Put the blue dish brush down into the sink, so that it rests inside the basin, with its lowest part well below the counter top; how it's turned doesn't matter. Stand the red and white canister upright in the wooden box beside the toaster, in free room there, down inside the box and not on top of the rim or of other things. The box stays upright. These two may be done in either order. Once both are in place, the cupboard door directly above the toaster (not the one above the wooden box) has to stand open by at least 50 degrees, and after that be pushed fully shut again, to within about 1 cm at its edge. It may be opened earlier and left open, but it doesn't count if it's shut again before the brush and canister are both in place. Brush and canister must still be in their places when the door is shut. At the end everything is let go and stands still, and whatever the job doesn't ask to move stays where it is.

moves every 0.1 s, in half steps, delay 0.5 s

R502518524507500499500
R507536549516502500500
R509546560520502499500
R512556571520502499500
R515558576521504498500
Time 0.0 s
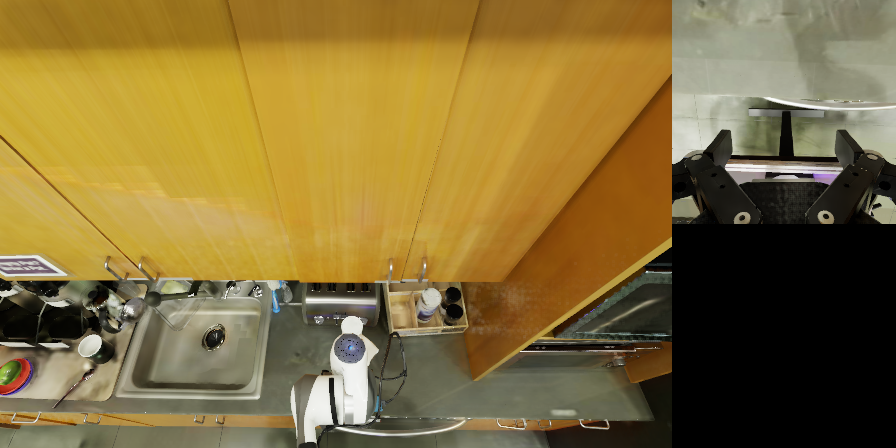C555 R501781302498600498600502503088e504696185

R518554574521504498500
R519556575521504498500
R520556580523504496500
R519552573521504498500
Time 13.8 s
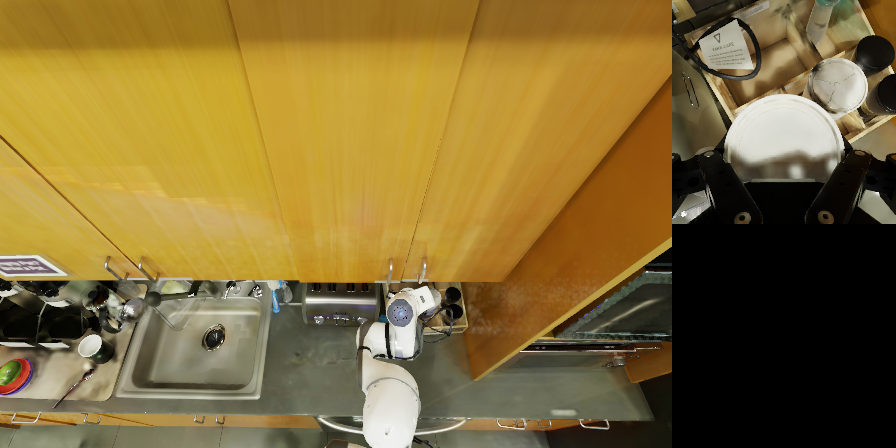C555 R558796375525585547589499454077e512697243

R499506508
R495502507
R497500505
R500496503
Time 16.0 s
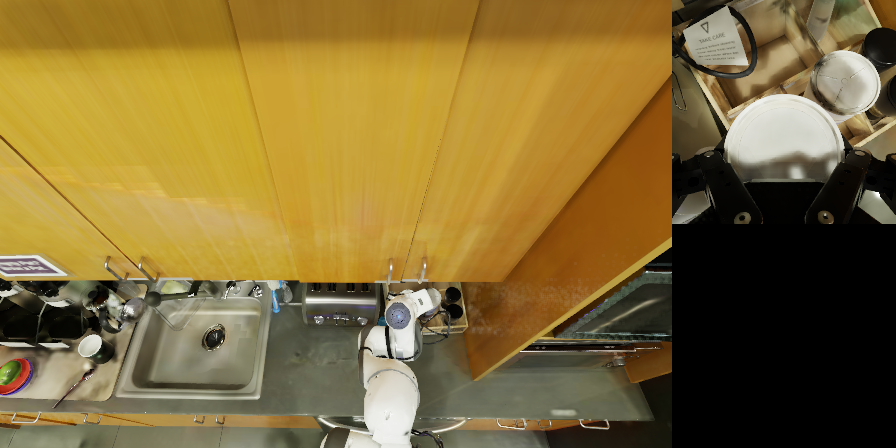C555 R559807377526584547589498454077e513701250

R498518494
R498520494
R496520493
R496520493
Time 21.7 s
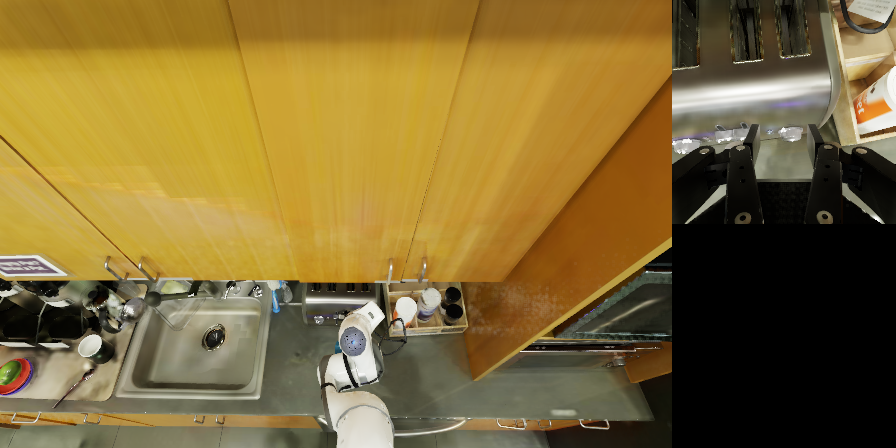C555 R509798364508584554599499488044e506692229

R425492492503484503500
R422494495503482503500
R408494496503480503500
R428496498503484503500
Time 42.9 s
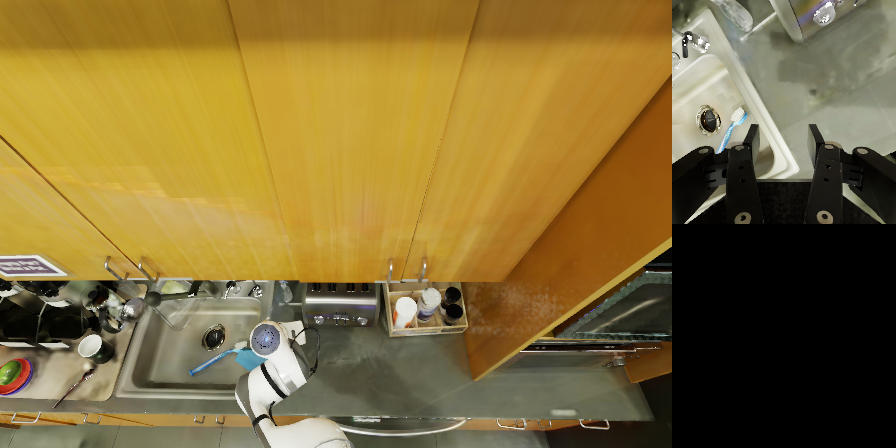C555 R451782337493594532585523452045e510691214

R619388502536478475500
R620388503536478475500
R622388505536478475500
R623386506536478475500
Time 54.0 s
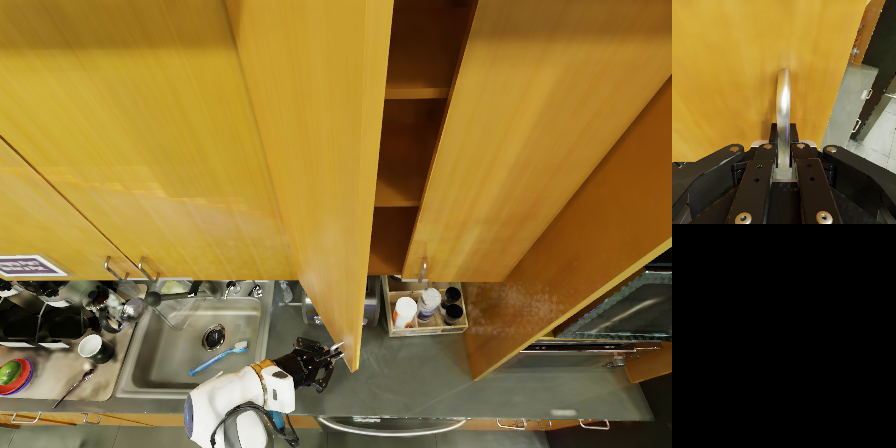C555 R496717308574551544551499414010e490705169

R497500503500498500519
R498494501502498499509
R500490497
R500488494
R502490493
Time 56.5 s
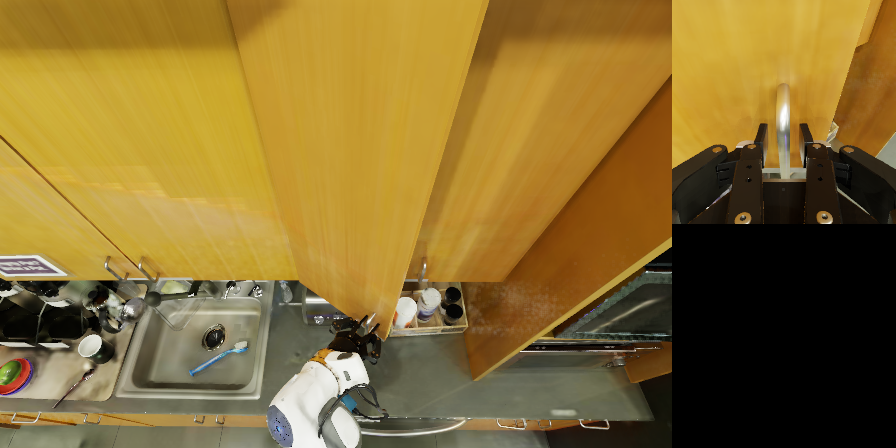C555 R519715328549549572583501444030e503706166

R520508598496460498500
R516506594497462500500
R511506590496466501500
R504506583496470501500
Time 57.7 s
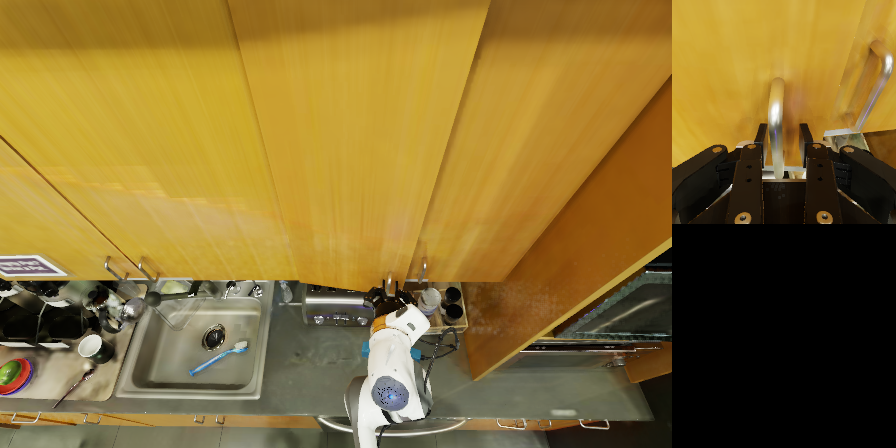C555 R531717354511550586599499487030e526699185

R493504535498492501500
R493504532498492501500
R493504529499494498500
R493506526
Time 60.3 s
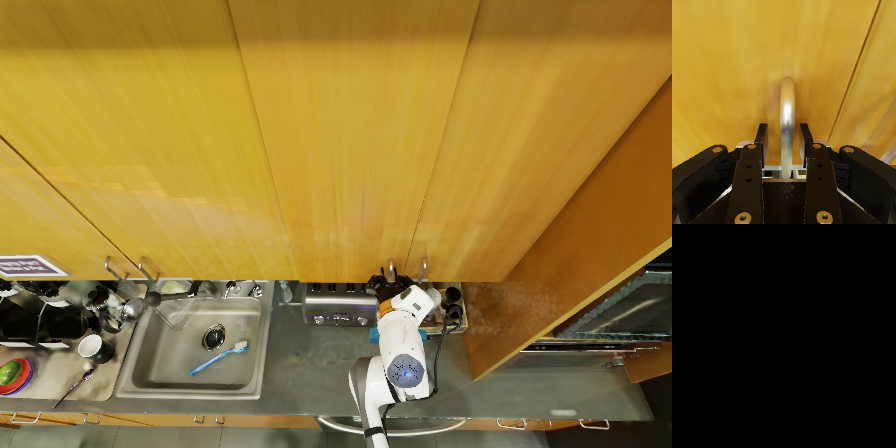C555 R530717363503550586600499497030e531699192

R498508429497500497527
R498510436497502497517
R499510443496502495508
R500510450496502495500
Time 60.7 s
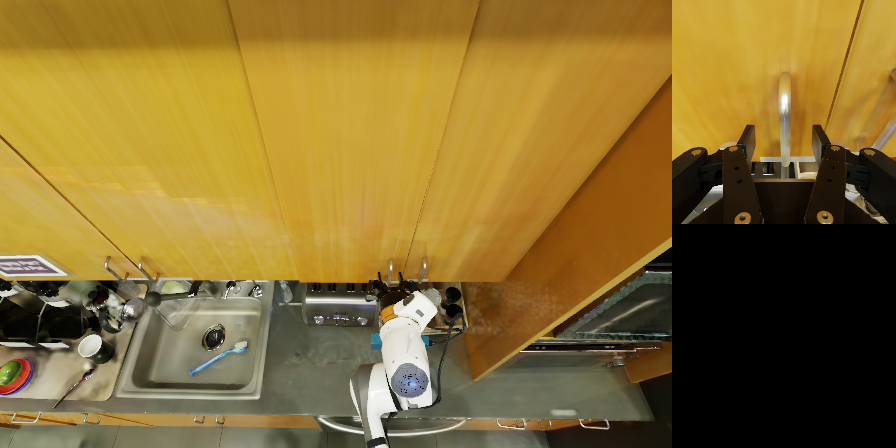C555 R530715356502549587600501498062e533701187

R501510457496502495500
R502510462496502495500
R503510466496504495500
R503510466496504495500
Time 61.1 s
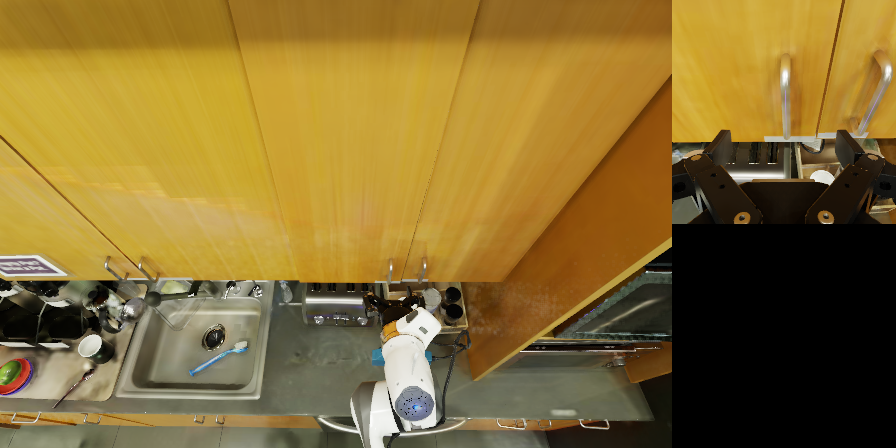C555 R530714348500549587600502499088e534705179

R504510468495504494500
R504512473495504494500
R503512479498504494500
R504512483498504494500
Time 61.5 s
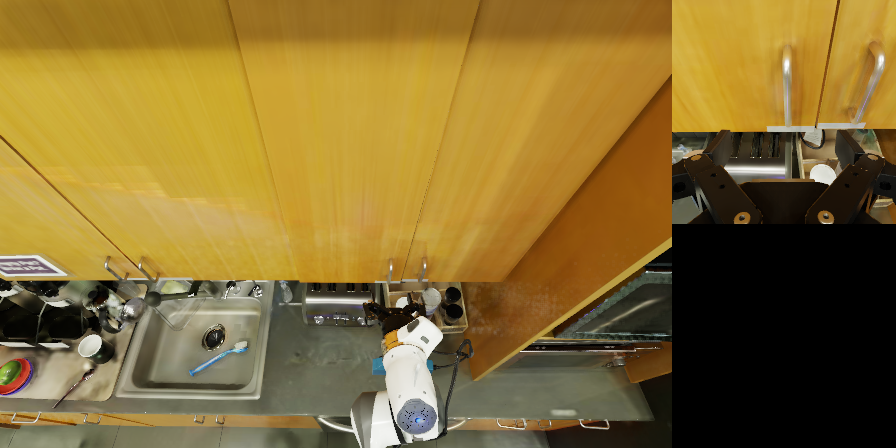C555 R530713344499549587600502499088e535708175

R505512488498504494500
R505510490498504494500
R505510490498504494500
R505508490496504495500
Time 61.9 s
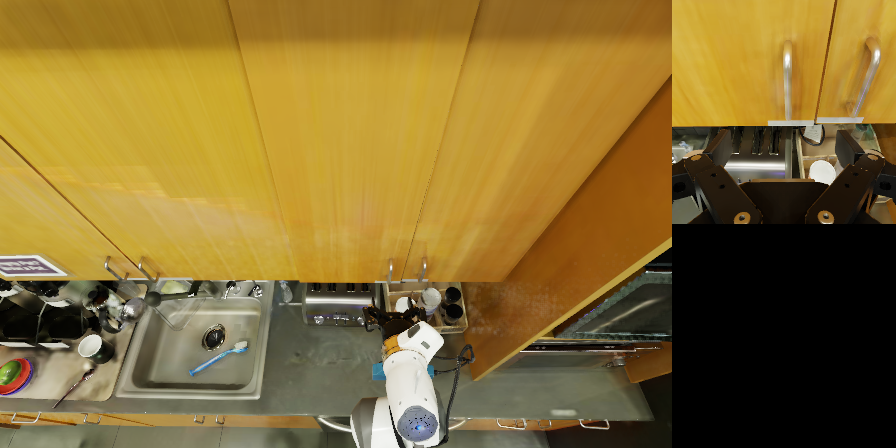C555 R529713342499549587600502500088e535709172

R505506493
R502502496
hold
hold
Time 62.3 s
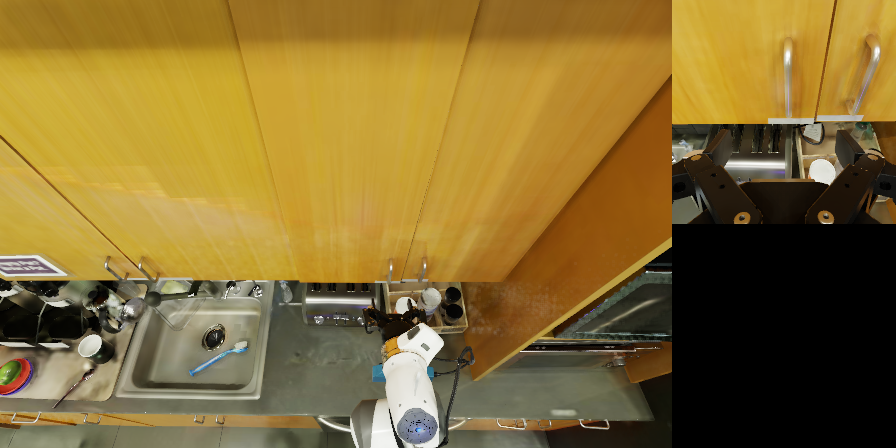C555 R530714341500549587600501499088e534709172

hold
hold
hold
hold
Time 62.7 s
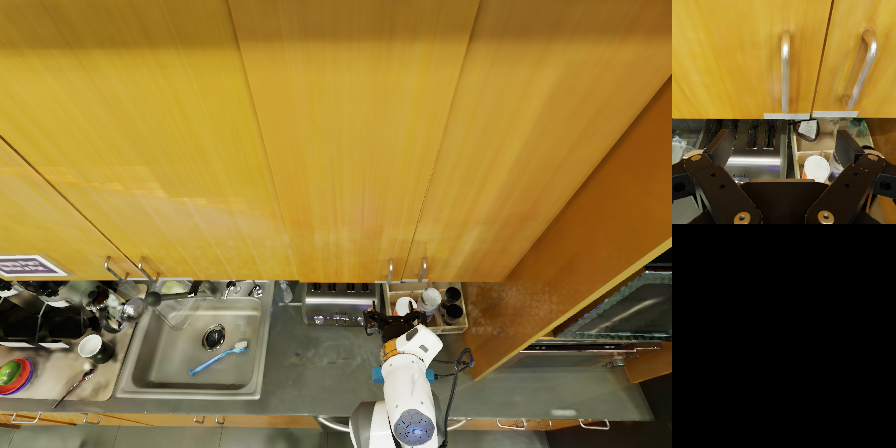C555 R530715340502551586600499498088e533709171

hold
hold
hold
hold
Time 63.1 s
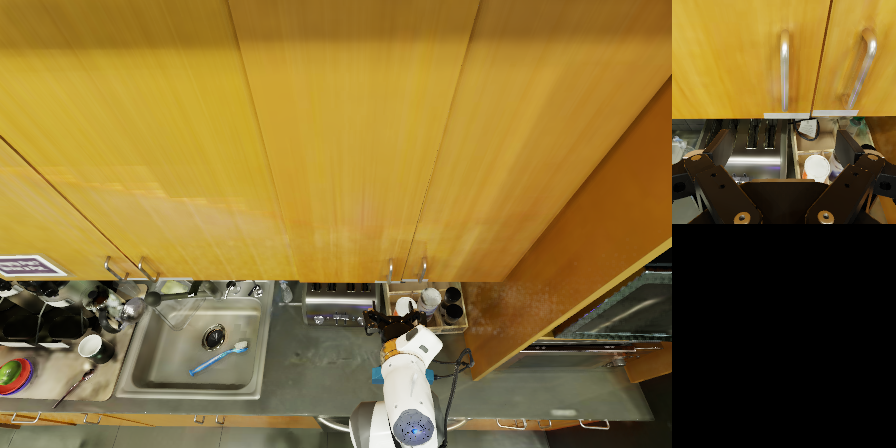C555 R530715340502551586600499498088e533709171

hold
hold
hold
hold
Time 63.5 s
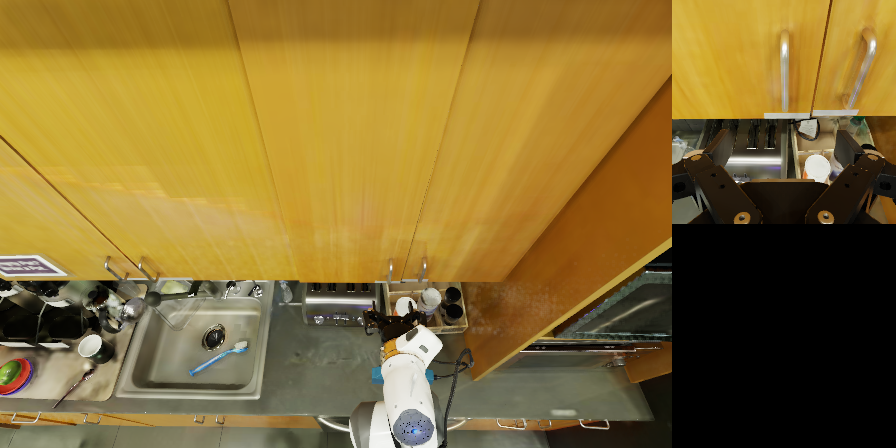C555 R530715340502551586600500498088e533709171

hold
hold
hold
hold
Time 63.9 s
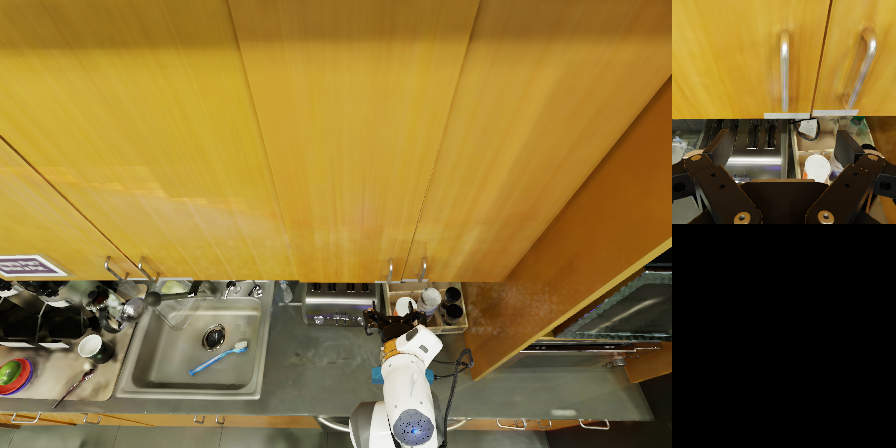C555 R530715340502551586600500498088e533709171

done
